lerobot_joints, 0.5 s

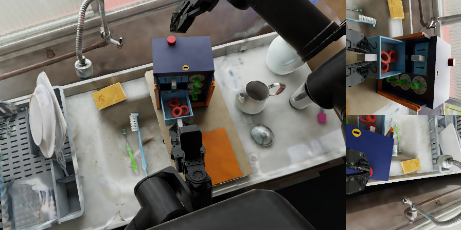R joints -74 -27 57 -61 -3 32 82, 613 -130 281, 4 50 -86, 100 -9 0, 0. L joints -4 10 -55 -120 41 40 70, 371 -78 143, 80 -9 -59, -12 -99 0, 14. Camera 151 12 874, 33 -10 -94, -29 -96 0
{"right_j1.pos": -74.3, "right_j2.pos": -27.0, "right_j3.pos": 57.1, "right_j4.pos": -61.1, "right_j5.pos": -3.0, "right_j6.pos": 32.0, "right_j7.pos": 82.2, "right_grip.pos": 0, "left_j1.pos": -3.9, "left_j2.pos": 9.8, "left_j3.pos": -55.0, "left_j4.pos": -119.5, "left_j5.pos": 41.3, "left_j6.pos": 39.9, "left_j7.pos": 70.0, "left_grip.pos": 15}

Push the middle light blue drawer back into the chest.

{"right_j1.pos": -74.3, "right_j2.pos": -27.0, "right_j3.pos": 57.1, "right_j4.pos": -61.1, "right_j5.pos": -3.0, "right_j6.pos": 32.0, "right_j7.pos": 82.2, "right_grip.pos": 0, "left_j1.pos": -9.6, "left_j2.pos": 8.7, "left_j3.pos": -55.3, "left_j4.pos": -115.7, "left_j5.pos": 45.7, "left_j6.pos": 39.0, "left_j7.pos": 71.3, "left_grip.pos": 0}
